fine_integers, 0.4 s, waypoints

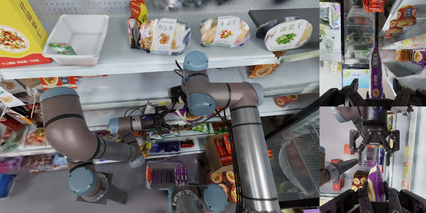R 328 -144 1360, 2 -8 -100, 97 25 0, 38. L 314 -102 1300, 24 -97 5, 97 24 0, 78. Camera -89 -44 2042, 52 4 -85, 11 -99 3
32771,-14375,136020,18844,24288,-714,3755,31435,-10223,129965,9950,12719,-10512,7807

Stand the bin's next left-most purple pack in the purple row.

36866,-26008,132568,15637,21785,-3954,0,29068,1695,133821,9990,13518,-9931,8717
